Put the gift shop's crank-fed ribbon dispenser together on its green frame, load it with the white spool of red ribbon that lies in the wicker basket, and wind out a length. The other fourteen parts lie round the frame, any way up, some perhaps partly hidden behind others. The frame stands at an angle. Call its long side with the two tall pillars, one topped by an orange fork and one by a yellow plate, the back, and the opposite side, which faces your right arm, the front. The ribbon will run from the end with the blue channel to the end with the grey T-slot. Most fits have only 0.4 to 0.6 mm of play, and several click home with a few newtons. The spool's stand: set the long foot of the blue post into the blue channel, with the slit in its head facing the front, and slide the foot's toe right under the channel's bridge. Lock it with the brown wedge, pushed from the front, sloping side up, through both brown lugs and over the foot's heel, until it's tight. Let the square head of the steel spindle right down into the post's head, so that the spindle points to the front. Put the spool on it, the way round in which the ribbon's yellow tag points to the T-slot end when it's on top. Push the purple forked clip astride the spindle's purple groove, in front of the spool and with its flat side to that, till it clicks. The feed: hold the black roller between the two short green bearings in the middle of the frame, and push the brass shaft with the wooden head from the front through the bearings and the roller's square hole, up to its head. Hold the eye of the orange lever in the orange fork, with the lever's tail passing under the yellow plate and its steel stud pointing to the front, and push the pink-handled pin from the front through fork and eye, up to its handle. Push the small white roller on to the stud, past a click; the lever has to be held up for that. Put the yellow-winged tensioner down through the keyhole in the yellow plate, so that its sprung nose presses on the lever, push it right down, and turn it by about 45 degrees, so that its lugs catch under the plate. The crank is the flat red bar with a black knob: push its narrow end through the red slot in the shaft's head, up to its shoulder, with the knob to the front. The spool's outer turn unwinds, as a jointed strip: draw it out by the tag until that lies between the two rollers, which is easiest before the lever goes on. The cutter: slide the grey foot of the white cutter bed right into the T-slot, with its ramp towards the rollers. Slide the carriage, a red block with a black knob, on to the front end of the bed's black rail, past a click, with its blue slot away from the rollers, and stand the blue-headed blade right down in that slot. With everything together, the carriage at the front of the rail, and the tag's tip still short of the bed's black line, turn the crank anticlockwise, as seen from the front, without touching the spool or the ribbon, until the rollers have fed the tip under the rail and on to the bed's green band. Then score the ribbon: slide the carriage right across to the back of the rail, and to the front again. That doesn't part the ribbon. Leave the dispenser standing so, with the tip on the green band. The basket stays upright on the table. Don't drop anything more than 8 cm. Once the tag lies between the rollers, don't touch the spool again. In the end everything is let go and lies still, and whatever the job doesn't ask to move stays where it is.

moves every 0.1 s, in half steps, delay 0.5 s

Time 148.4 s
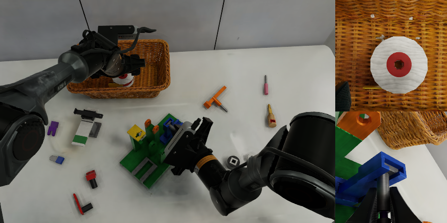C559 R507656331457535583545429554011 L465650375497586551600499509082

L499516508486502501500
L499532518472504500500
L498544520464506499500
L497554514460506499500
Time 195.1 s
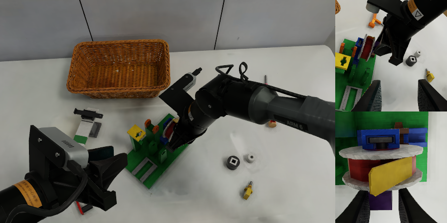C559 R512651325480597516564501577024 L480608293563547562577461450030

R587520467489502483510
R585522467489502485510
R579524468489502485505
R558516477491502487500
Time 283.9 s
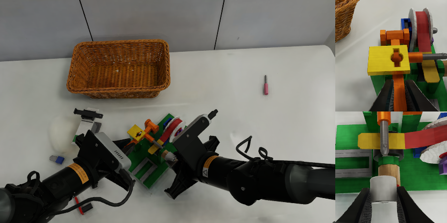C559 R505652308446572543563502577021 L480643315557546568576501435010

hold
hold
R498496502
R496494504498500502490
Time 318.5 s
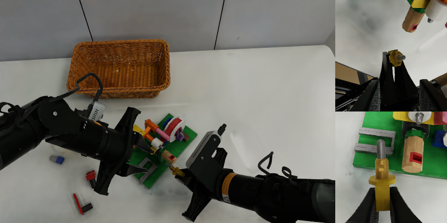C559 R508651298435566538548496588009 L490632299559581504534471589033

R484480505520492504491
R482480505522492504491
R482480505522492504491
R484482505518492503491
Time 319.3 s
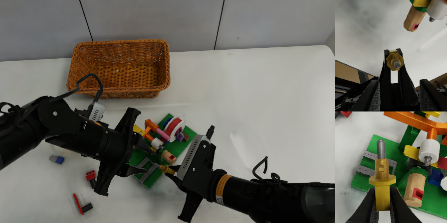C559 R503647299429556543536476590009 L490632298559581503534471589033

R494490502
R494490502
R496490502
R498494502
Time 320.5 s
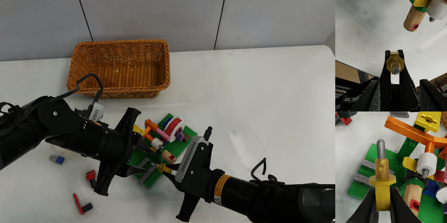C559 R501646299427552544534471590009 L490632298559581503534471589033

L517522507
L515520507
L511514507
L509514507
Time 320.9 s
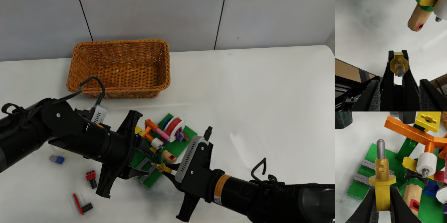C559 R501646299427552544534471590009 L491634297559581501534473590033

L512516505
L514518505
L514518505
L509512507
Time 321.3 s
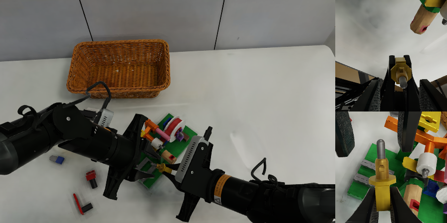C559 R501646299427552544534471590010 L494637297560580501534474590033

L506508506
L502504506
L502504504
L502504504
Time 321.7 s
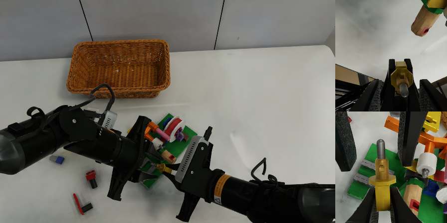C559 R501646299427552544534471590010 L495639297560580501534474590033

L502504504
L502502504
hold
hold
hold
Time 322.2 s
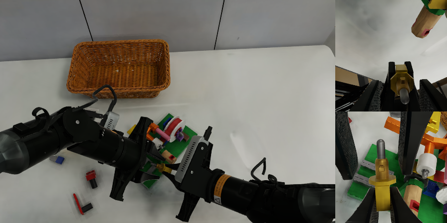C559 R501646299427552544534471590010 L496640298560580501534473590033

L500500500500502500467
L500500500500500500467
L500500500500500500481
L500500500498500500491
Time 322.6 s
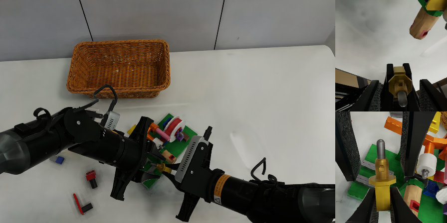C559 R501646299427552544534471590010 L496640298560580502534473590033

L500500500498500500491
L500500500500500500491
hold
hold
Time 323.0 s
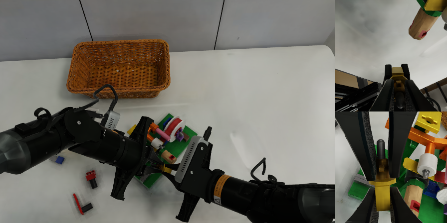C559 R501646299427552544534471590010 L496641298560580502534472590009

hold
hold
R500500500500500500514
R500500500500500500509
R500500500500500500506
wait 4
R511494493
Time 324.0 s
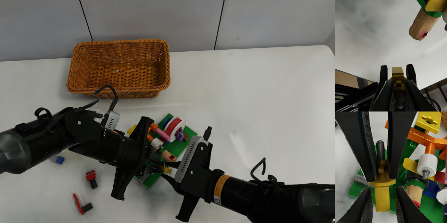C559 R501646299427552544534471590019 L496641298559580502534472590009

R521488488
R529486486
R536494481
R547496492491510493507
R556498504483520491507
R555504508472526494517 L497488512491490491491
R552510506462528495514 L494474524481480484491
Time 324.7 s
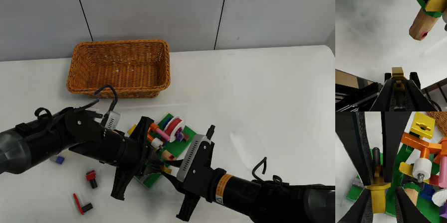C559 R502643299426550545535471589019 L496641298559580502534472590009

R538510507458528501516 L495464532474474478491
R523508508458528503510 L499458536470472474491
R515510511457528507505 L501456534468472473491
R511512513457528509500 L501456534468470471491
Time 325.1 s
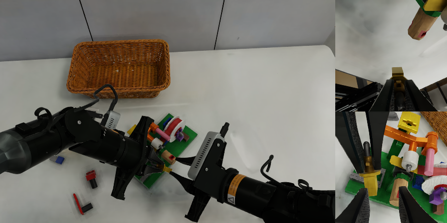C559 R508639299429552548541474588028 L496640299560580503533472590009

R507512513459528511500 L499454534468470471491
R505512510459528511500 L499454536468470471491
R503514508457526509500 L499452536470472472491
R503514508457526509500 L499454536470472472491
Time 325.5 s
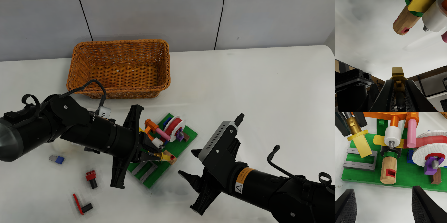C559 R513640301437561548555493583047 L495636304568574502517481597009

R504512506455526512500 L499452536468472471491
R502512506455526514500 L499452536468472471491
R498508506455524514500 L499452538468472471491
R494504506457522517500 L499452538468472469491
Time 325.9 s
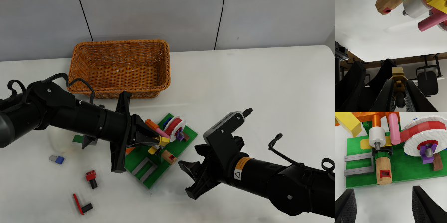C559 R514639304440565545569514571047 L495629310577564504498496600009

R492498503458522519500 L499452538468470469491
R492496503456522519500 L499450536468470469491
R490492505456522521500 L497450538468472469491
R488490505456522523500 L497450538468472469491
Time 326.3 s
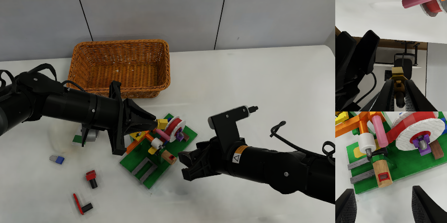C559 R514638307441570541577534553047 L494623316584553509482513598009

R487486507456522525500 L497450538468472469491
R485482507456520525500 L497450540468472469491
R485476509458520527500 L498462528480482478491
R485472509458518529500 L499478516489490487491
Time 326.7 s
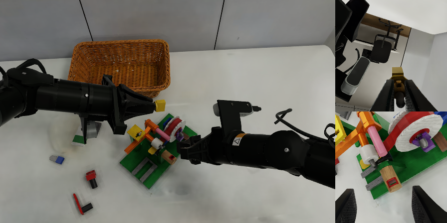C559 R513636310439571535579552533047 L493616323589543517468531589009

R485468511458518529500 L500488506494496494491
R483464513457516531500 L500492504496498496491
R485458515459516533500 L500492504
R487454515461514535500 L500494504
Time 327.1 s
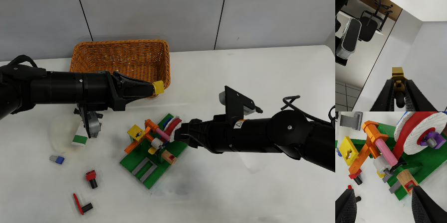C559 R511632314434568530573567510047 L493609328591533525461550577009

R489448517461514535500 L500494504
R488444519461512537500 L500496502
R488444521465510537500
R490450521469506536500
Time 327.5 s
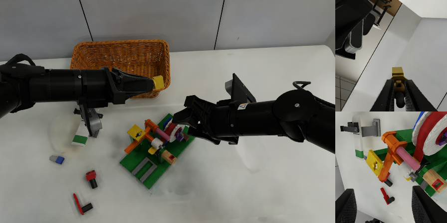C559 R509625318427562527561578487047 L493608329591531526460553575009

R491458517474504530500
R489468515478500524500
R489478513484498521500
R489484511486498519500
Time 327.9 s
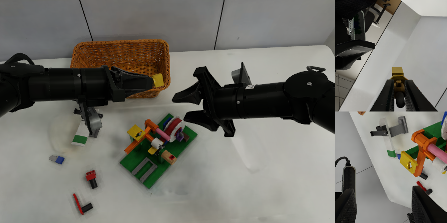C559 R508616323418552526543584466047 L493607330591531527460554574009

R489488507489498515500
R490488505491496513500
R490488505493496513500
R490490505493496513500
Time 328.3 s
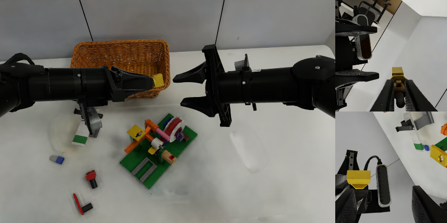C559 R508609328413542525528585455047 L493607330591530527460554574009

R492490505493496513500
R492492501495496510500
R494494496496494506500
R494498494498494504500
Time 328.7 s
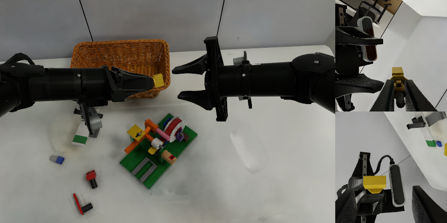C559 R507607331411537525521584451047 L493607330592530527460554574009

R495500492496494504500
R495502492496494504500
R495502492496494504500
R497502492498496504500
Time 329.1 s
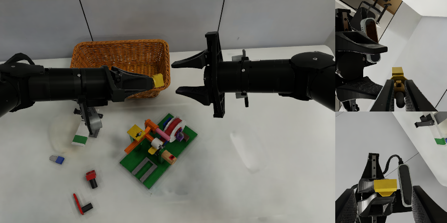C559 R506605333409534525517584449047 L493607330592530527460554574009

R498500496
hold
hold
hold
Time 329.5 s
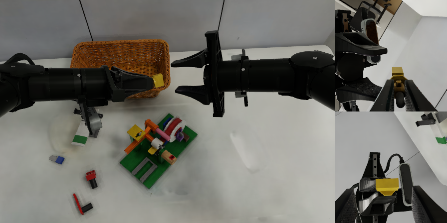C559 R506605333409533524517584448047 L493607330592530527460554574009

hold
hold
hold
hold
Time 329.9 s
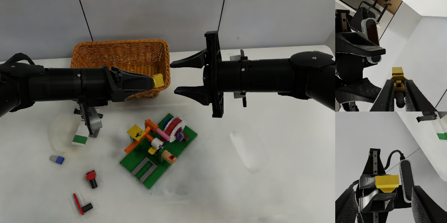C559 R505605333408532523516584448047 L493607330592530527460554574009

hold
hold
hold
hold
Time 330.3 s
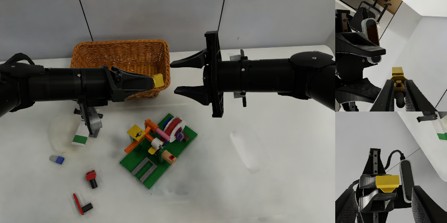C559 R505605333408532523516584448047 L493607330592530527460554574009

R484504501
R472510502
R472510504
R473508508
R477504510
R477502512
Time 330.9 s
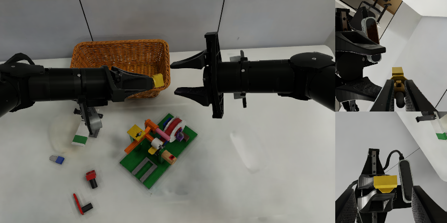C559 R505605332408532523516584448047 L493607330592530527460554574009

R483496511
R485494511
R483494511
R481494513
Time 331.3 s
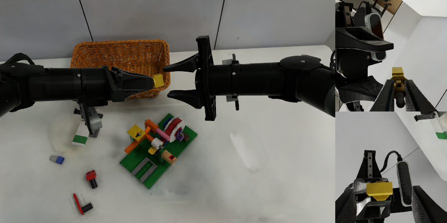C559 R502608332408532522516583447047 L493607330592530527460554574009

R479496512
R485494511
R491492509
R495490510
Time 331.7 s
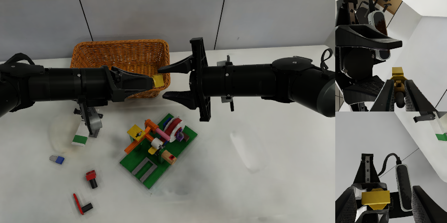C559 R499609333408532522516583446047 L493607330592530527460554574009

R495490508
R495490508
R495490508
R498492506
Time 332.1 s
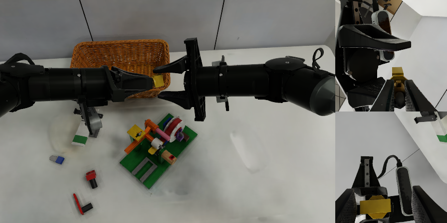C559 R497610333408532522516583446047 L493607330592530527460554574009

R498496504
hold
hold
hold
hold
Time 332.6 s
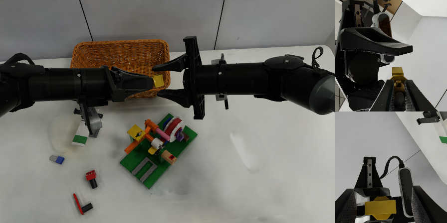C559 R496609334408532523516584447047 L493607330592530527460554574009

R500500500500498500460
R500500500500498500460
R500500498500500500468
R500500496500498500477
R500500498500498500477
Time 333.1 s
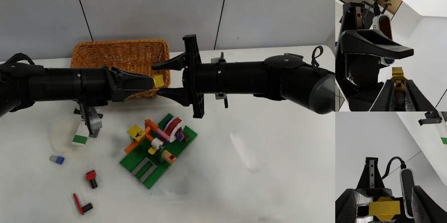C559 R496608334408532523516584448047 L493607330592530527460554574009

R502500498500500500477
hold
hold
hold
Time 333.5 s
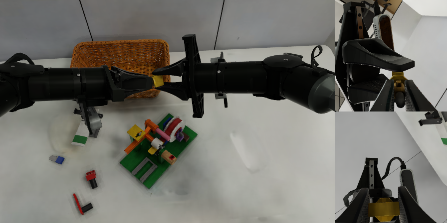C559 R496609335408532523516584448023 L493607330591530527460554574009

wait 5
L500500500500500500514
L500500500500500500509
L500500500500500500506
hold
hold
hold
R494502494513492493490 L482494495
R491508489523488484490 L465490489
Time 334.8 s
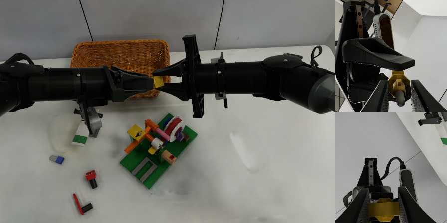C559 R496609335408532523516584448023 L493607330592530527460554574019

R489514489532484476490 L448502478502500504500
R487514491536482473490 L442518467501502510500
R488508499536486475490 L445544461503504518500
R492506503534490479490 L449560460504504522500
R494504506530492480490 L451570460506504527500
R495500510523494488490 L466552469506504521500
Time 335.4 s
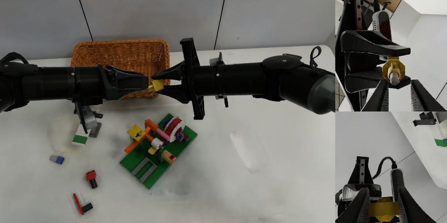C559 R496610333409535521522586454023 L489606330591530528460555574018

R495498510521494488490 L466552471506504521500
R493498507523494486490 L460560471508502523500
R493502507525494484490 L452572468508502525500
R495500510523496488490 L460558477506500523500
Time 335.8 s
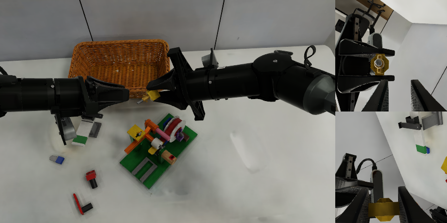C559 R494613330412544518538588471024 L480612325589537528456551574018

R495498510523496488490 L460558475506502523500
R493498509525494486490 L456562472506500525500
R493498509527492484490 L450572468508502527500
R495496512523496488490 L460558475506502523500
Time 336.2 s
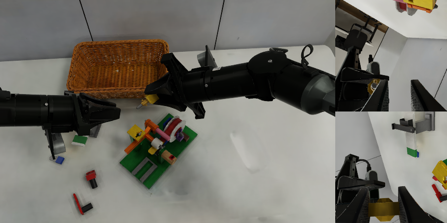C559 R493615329414548517546587482024 L474621320586544526454544577018

R495496512523496488490 L458558475508502523500
R495496512525496488490 L454564472506502525500
R493496511529494486490 L451574466508502529500
R493494513525496490490 L460558473506502523500
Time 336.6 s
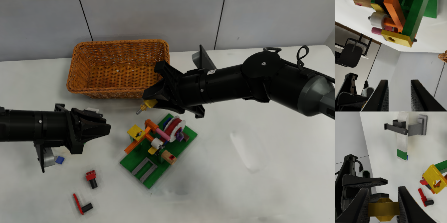C559 R492616327417553517553585494024 L468630315581553527450538578018

R493496511529492486490 L475536484505502516500
R491498509534490481490 L487518493501502508500
R489502509540488477490 L492512495500502506500
R487500509542486477490 L494510494
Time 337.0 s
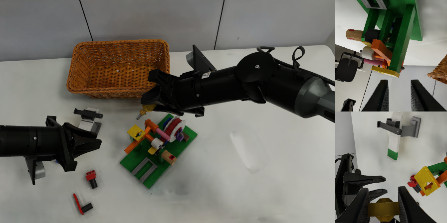C559 R491618326420558517559581505024 L461639311575560528447530579018

R487500509542488477490 L496510494
R487498511542488477490 L496510496
R485498511542488479490 L496508496
R485496511544486479490 L498506496
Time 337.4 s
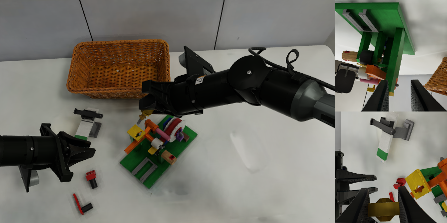C559 R490620325424563519566573520024 L458644309571564529446524580018

R483494511544486479490 L500504498
R481494511544486481490
R479494510542486481490
R477496508542484481490
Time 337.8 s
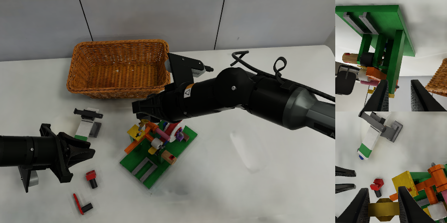C559 R489623322432570523572556541024 L457644309571565529446523581018

R475498506541484483490
R471500506541482483490
R473504506531486488490
R478510504523490494490
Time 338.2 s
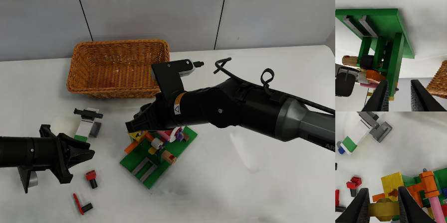C559 R488625321440574531573535559024 L457645309570566528445523581018

R480514504514494499490
R480516502512494499490
R480518500510494499490
R482516499508494501490
